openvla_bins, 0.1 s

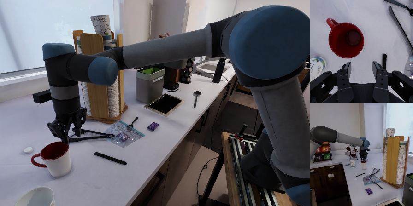R -290 116 525, -10 91 41, 33 -36 87, 42. Camera 536, 8 -87 -48

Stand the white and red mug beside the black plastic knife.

128 128 128 128 128 128 127
